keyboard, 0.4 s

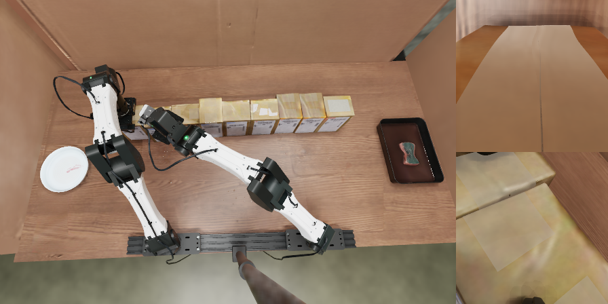R -249 752 373, -54 59 60, 53 -31 79, 0. L -377 810 400, -3 100 1, -9 -1 100, 79. Camera 908, -1 95 32, 100 1 0

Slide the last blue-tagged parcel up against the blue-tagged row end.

L> f1 x11
